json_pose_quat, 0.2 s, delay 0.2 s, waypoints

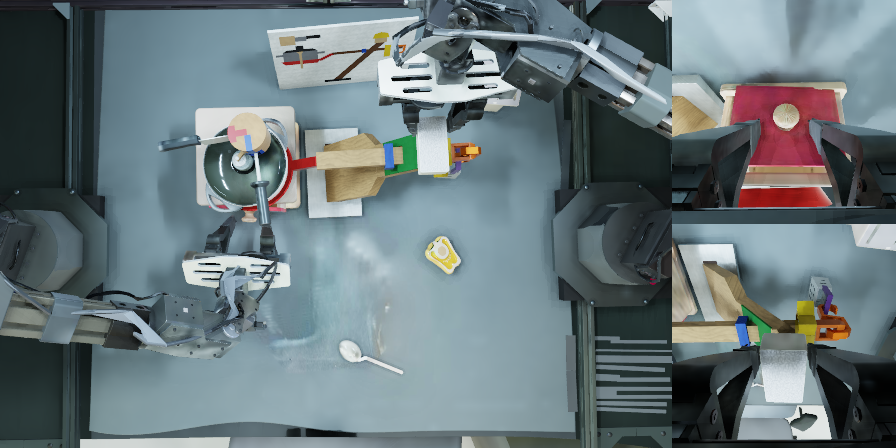R 153 -130 221, -24 -2 -97, 3 -100 2, 37. L 38 129 67, 65 -2 -76, 3 100 -1, 41. Camera 0 2 848, 5 -1 -100, -1 -100 1
{"right": {"position": [0.153, -0.130, 0.221], "rotation": [0.010, 0.993, 0.012, -0.119], "gripper": 0.037}, "left": {"position": [0.038, 0.129, 0.067], "rotation": [0.349, 0.011, 0.937, -0.008], "gripper": 0.041}}

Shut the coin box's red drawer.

{"right": {"position": [0.151, -0.133, 0.208], "rotation": [0.014, 0.992, 0.016, -0.128], "gripper": 0.000}, "left": {"position": [0.031, 0.131, 0.062], "rotation": [0.344, 0.017, 0.939, 0.001], "gripper": 0.042}}
